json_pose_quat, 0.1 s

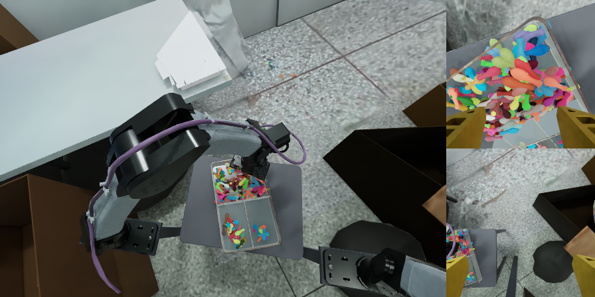R 278 -355 316, 49 -2 -87, 0 -100 2, 93. L 245 -18 -85, 0 0 -100, -28 -96 0, 63. Camera 51 0 561, 37 11 -92, 13 -99 -7
{"right": {"position": [0.278, -0.355, 0.316], "rotation": [0.009, 0.968, 0.001, 0.251], "gripper": 0.093}, "left": {"position": [0.245, -0.018, -0.085], "rotation": [0.000, -0.990, 0.140, -0.002], "gripper": 0.063}}

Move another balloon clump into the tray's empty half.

{"right": {"position": [0.277, -0.355, 0.317]}, "left": {"position": [0.252, -0.017, -0.090], "rotation": [0.004, -0.987, 0.162, 0.000], "gripper": 0.064}}
